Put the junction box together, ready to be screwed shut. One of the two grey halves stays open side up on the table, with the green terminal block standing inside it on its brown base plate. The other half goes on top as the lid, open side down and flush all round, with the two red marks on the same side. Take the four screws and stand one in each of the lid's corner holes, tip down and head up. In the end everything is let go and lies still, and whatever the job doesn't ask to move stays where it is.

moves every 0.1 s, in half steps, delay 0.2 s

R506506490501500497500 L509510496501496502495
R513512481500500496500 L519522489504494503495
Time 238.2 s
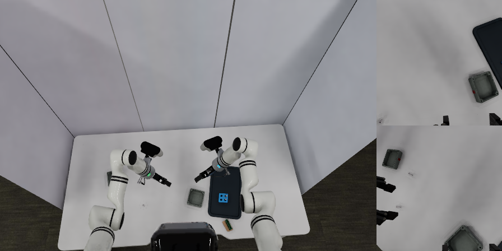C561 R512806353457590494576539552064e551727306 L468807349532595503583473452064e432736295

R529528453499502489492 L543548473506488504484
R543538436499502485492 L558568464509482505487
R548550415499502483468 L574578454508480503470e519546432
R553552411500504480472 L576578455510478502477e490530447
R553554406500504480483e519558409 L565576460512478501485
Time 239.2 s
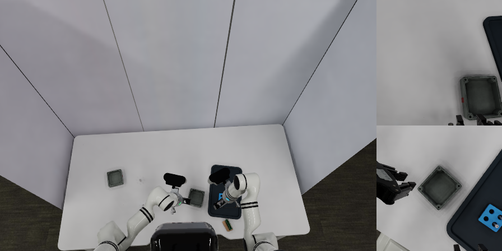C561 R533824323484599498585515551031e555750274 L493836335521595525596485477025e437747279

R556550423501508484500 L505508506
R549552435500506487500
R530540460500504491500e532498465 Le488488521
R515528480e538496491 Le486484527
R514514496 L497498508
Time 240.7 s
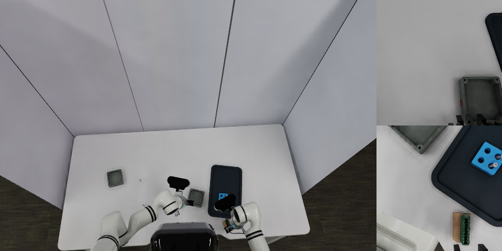C561 R547839303500600500588500548031e564753254 L495840336520594527596486478025e437743286

R487518519500508500500 L509512524
R485526525500510500500e516496539 L515516526e532478527
R485526520500506500500e526494536 L514518520e532478525
R502522514 L512518516
R505516506 L508516507
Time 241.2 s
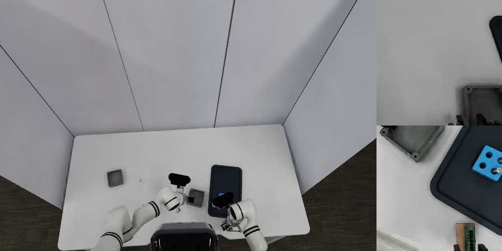C561 R544843306499600499591501542031e564753258 L496843340520594526597486478025e441741289

R499512503 L509508505
R498506501500500500469e520494510 L505502502502502499475
R497502499500500500469e522494509 L504500500502500499475
R506498504502500499481 L500500500500500500486
R505500502502500499488 L498502496
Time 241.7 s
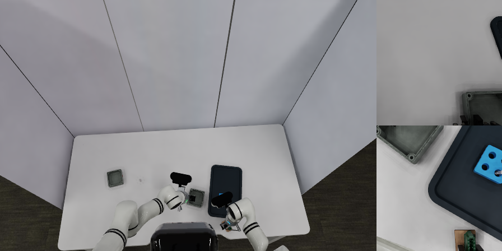C561 R544847308500600499591501541019e566752262 L498846342520594527596486477014e447737293

R500500500500500500488
R502500499500500500488
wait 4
R498490501 L499494498
R500480500 L499488498
R497468504501490502490 L493478494502506499497
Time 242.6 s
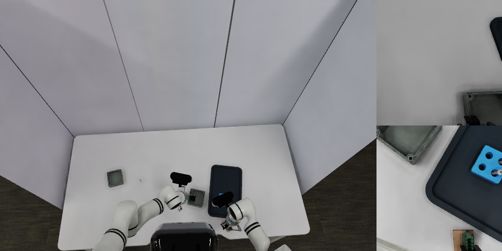C561 R545846308500600500591500541013e569752262 L498846342520594527596486477004e446737293

R494458507503482505490e545484516 L487472486502512499497
R484460518508458512490e561478522 L471480463500526500497
R487466533513438514490 L459490442501538502497e413492508
R480474538520430515490 L457504441501534502497e427492504
R477476540523426516490 L466508456502528499497
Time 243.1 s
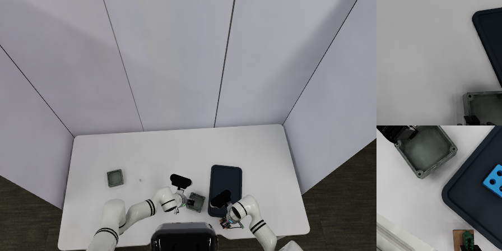C561 R541838310493600503578504562013e576749265 L496841334524594523592486462004e435737294

R477476540525426515490 L483516477501516497497
R477476540529426515490 L492522493
R476478538530430512490 L499518503
R479480536531436510490 L504512498
R487484528523456507490 L504504500500500500517
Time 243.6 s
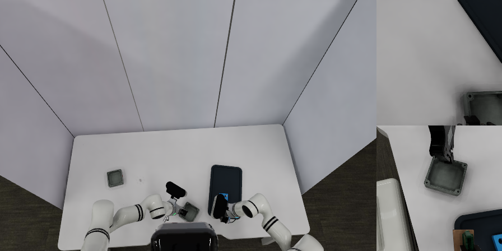C561 R533832320473595514519492598013e588742268 L490845326527594519584486448004e426737293

R493490519515474504490 L504502498500500500517
R497496508507486501490 L503500501500500500513
hold
hold
hold
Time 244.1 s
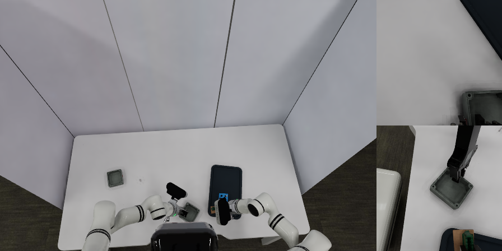C561 R530829324464591518490477597013e592738270 L490846326527594519584486448019e427738293

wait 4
R489504501496492497490 L496490497
R479506499492482497490 L494480496
R451510499487464495490 L465472505497480499500
R434514496484452490490 L439468516493460499500
R414512501488446488490 L400480532488434497500
R411514500493444486490 L379490544485412496500
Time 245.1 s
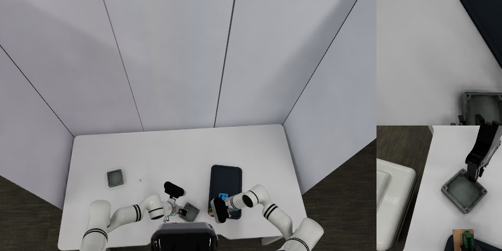C561 R525832323466594505471485594013e586737281 L488841326527594520589484456019e422737292

R408514497501444479490 L362500545485402496500
R407514495509446476490 L368500544488402493500e461518450
R412516495517450474490 L368500543489402492500e470520450
R420518494520452473490 L367502536491400491500
R438520491513466481490 L371500536495402489505
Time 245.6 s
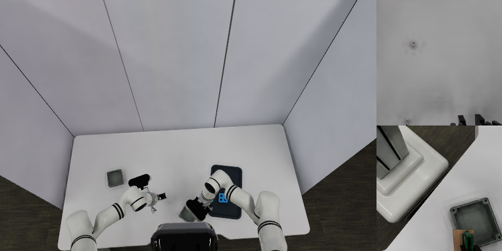C561 R506837324486599493429495570013e558734299 L459837339515595527590475537019e410738284

R456524492508480489490 L371500541498402490505
R482526495504492494490 L371500541500402487500
R490526494 L376498541504404485500
R495520494 L389506537505414487500
R492510497 L403510537506426488500e523504516
